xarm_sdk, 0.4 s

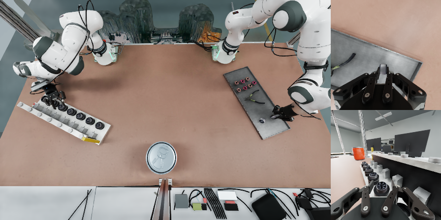R 476 -777 73, 83 51 -21, 53 -85 1, 62. L 550 805 34, 0 -1 -100, 77 64 -1, 25. Camera 818 25 943, -33 -2 -94, 0 100 -2
right.set_servo_cartesian([475.9, -777.4, 73.0, 177.5, -77.8, 34.2])
right.set_gripper_position(589)
left.set_servo_cartesian([549.6, 805.4, 33.5, -179.6, 0.2, 129.6])
left.set_gripper_position(239)

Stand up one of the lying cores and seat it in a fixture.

right.set_servo_cartesian([471.9, -775.9, 100.8, 181.2, -76.9, 30.0])
right.set_gripper_position(583)
left.set_servo_cartesian([548.6, 804.8, 54.6, -179.6, 0.0, 129.6])
left.set_gripper_position(1)
